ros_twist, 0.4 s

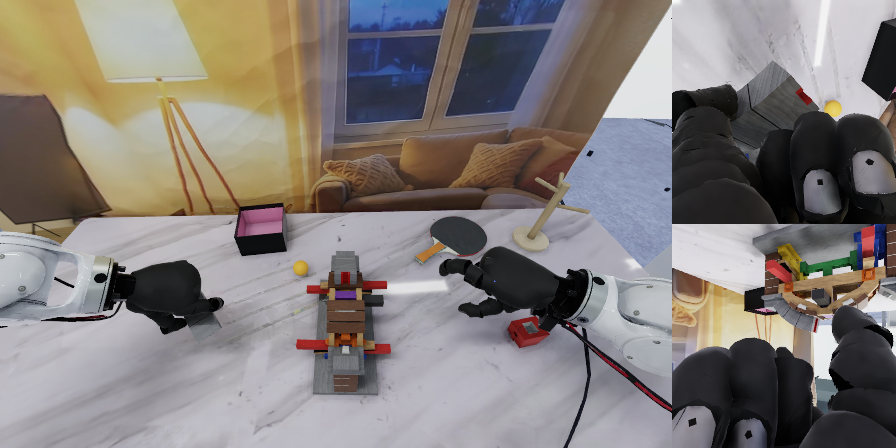R 443 -210 195, 10 62 -78, -84 -37 -40, 48, tips -66 -102 192, -54 -162 206, -50 -116 104, -25 -109 113, -14 -106 107. L 435 252 144, 1 -9 -100, 60 -80 8, 40, tips -27 111 211, -13 153 212, -23 116 122, -2 109 119, 11 106 112. Camera 164 -9 619, 72 1 -69, 0 -100 -2

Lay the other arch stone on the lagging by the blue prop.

right_twist: {linear: {x: 0.000, y: 0.000, z: 0.000}, angular: {x: 0.00, y: 0.00, z: 0.00}}
right_gripper: {position: 0.050}
right_thumb: {thumb_x: 0.000, thumb_y: 0.000, thumb_z: 0.000}
right_index: {index_x: 0.000, index_y: 0.000, index_z: 0.000}
right_middle: {middle_x: 0.000, middle_y: 0.000, middle_z: 0.000}
right_ring: {ring_x: 0.000, ring_y: 0.000, ring_z: 0.000}
right_little: {little_x: 0.000, little_y: 0.000, little_z: 0.000}
left_twist: {linear: {x: -0.012, y: -0.139, z: 0.047}, angular: {x: 0.10, y: -0.17, z: -0.34}}
left_gripper: {position: 0.000}
left_thumb: {thumb_x: 0.000, thumb_y: 0.000, thumb_z: 0.000}
left_index: {index_x: 0.000, index_y: 0.000, index_z: 0.000}
left_middle: {middle_x: 0.000, middle_y: 0.000, middle_z: 0.000}
left_ring: {ring_x: 0.000, ring_y: 0.000, ring_z: 0.000}
left_little: {little_x: 0.000, little_y: 0.000, little_z: 0.000}
